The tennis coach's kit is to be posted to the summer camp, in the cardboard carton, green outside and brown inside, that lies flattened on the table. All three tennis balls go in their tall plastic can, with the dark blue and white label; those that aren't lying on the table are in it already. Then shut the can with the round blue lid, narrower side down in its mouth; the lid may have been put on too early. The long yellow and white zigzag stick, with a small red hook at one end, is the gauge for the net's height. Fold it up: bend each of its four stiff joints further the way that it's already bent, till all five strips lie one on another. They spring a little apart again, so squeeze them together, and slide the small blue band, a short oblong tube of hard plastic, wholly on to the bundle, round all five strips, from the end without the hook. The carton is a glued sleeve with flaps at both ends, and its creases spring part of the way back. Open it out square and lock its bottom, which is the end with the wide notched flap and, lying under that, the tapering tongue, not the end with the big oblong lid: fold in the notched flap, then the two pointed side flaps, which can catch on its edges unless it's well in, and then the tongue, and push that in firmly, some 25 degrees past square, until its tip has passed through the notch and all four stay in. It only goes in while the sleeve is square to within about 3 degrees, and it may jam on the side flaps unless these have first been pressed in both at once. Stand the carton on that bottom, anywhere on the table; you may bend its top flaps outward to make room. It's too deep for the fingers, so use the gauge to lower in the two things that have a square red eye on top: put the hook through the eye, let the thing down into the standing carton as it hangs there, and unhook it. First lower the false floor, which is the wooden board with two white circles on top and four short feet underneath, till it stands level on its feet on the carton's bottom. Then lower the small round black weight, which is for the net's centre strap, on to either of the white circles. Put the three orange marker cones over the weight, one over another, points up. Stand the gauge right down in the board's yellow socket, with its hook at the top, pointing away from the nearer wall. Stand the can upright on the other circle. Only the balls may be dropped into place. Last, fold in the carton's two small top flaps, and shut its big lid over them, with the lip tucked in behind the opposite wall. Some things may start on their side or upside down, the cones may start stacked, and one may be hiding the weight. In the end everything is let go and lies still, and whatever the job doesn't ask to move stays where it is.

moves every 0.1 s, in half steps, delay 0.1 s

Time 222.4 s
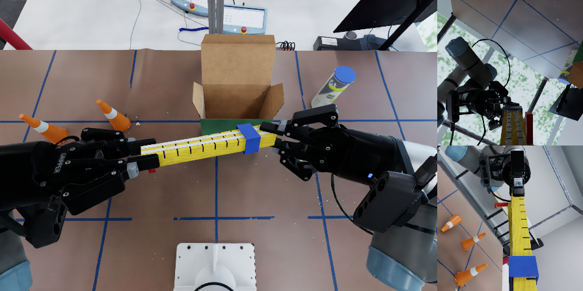C569 R518576285408517534503415552023 L480566274595519525469547583033

R500500498500500500518
R500500498500500500518
R500500500500500500510
hold
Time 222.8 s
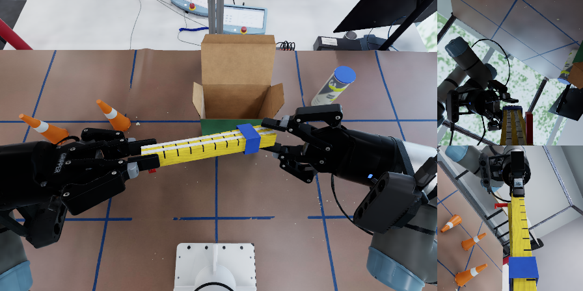C569 R518576285407517534503415552041 L480567274595519525469547583033

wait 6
R518496495
R534494489
R555488480
R571484473
R571484473
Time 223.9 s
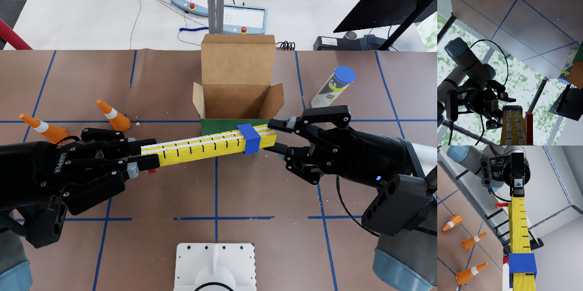C569 R522576284408517534503415552041 L480567274595519525469547583033

R567486475
R572500489498506494500 L519528525517502515490
R578516503495512488500 L536556552533506531490
R603538520489524474500 L556588584552508548490
